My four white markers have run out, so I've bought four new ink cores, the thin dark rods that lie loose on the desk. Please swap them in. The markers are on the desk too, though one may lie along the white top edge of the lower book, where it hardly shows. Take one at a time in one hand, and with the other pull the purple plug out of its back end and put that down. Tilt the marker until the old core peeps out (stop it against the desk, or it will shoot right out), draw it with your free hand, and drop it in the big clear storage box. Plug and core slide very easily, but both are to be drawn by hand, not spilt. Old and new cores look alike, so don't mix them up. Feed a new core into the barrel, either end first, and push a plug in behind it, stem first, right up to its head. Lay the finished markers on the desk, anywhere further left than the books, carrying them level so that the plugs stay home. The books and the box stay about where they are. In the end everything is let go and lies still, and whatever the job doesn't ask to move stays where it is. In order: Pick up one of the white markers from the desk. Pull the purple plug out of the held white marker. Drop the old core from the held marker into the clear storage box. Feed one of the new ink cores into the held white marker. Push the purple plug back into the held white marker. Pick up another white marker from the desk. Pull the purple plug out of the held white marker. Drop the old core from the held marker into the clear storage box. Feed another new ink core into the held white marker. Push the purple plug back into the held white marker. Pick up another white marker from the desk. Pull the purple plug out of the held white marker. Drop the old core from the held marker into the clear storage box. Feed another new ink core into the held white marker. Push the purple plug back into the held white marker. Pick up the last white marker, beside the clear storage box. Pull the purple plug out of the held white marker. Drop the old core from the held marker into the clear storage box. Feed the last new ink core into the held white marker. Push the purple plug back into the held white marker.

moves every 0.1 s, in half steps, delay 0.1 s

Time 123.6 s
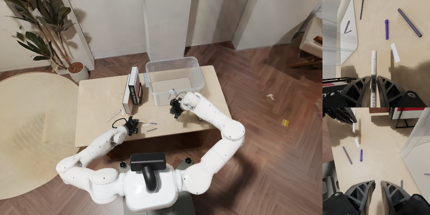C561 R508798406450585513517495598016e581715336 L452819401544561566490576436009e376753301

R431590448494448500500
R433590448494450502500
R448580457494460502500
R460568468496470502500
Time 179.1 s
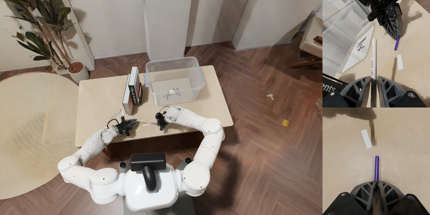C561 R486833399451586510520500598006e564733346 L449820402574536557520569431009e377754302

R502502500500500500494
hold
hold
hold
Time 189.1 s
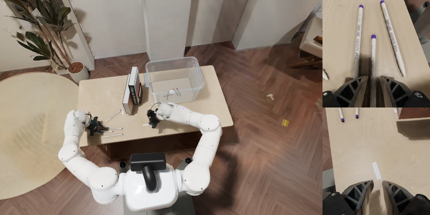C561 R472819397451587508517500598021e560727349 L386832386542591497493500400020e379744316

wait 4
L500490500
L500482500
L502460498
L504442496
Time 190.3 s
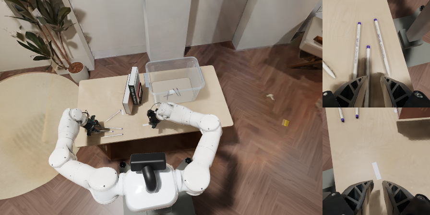C561 R472819397451587508517500598021e560727349 L386817381542591497493500400020e372737309

L504484494e490478493
L498494498
hold
hold
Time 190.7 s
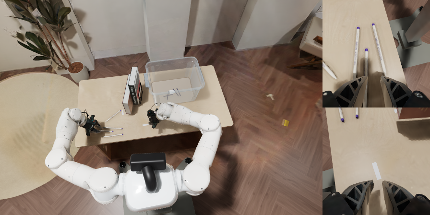C561 R472819397451587508517500598021e560727349 L386815381542591497493500400020e371734307

hold
hold
hold
hold
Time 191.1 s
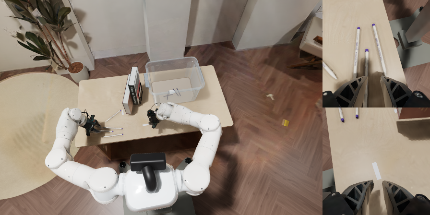C561 R472819397451587508517500598021e560727349 L386815381542591497493500400020e371734307

hold
hold
hold
hold
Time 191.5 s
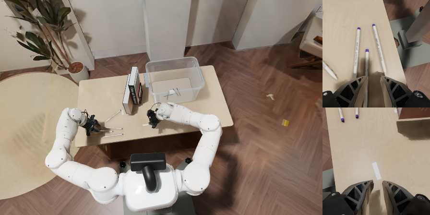C561 R472819397451587508517500598021e560727349 L387815381542591497493500400020e371734307

hold
hold
hold
hold
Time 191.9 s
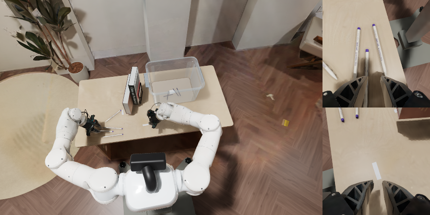C561 R472819397451587508517500598021e560727349 L387815381542591497493500400020e371734307

done
